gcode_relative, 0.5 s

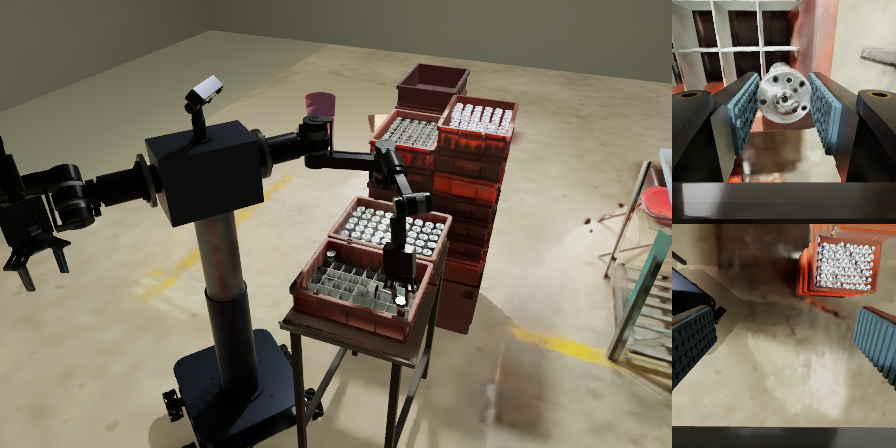R 354 -490 478, 32 2 -95, 61 -77 19, 84. L 558 427 163, 8 6 -99, 79 61 11, 33. Base. Head 45 42. Camera 1499 -348 1279, -72 41 -56, 49 87 0

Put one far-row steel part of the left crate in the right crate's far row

T2 G91 G1 X0.5 Y-0.9 Z-55.7 A0.0 B0.2 C0.0 S0.0
